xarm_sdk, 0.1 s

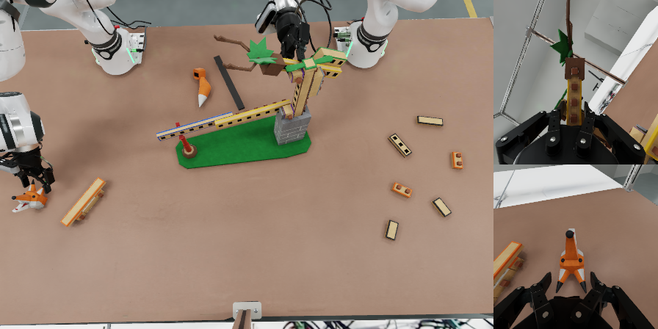R 574 -732 46, 60 -17 -78, -28 -96 -1, 83. L 340 161 386, 99 4 10, 11 -47 -88, 46. Camera 867 30 1046, -34 -1 -94, 2 100 -2
right.set_servo_cartesian([574.1, -731.6, 45.7, -179.6, -38.3, -16.5])
right.set_gripper_position(783)
left.set_servo_cartesian([339.9, 161.1, 386.4, -83.7, -27.9, -90.4])
left.set_gripper_position(439)

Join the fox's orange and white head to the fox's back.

right.set_servo_cartesian([574.5, -733.9, 41.5, -179.6, -37.9, -16.8])
right.set_gripper_position(785)
left.set_servo_cartesian([340.2, 161.3, 386.4, -83.7, -27.9, -90.3])
left.set_gripper_position(434)
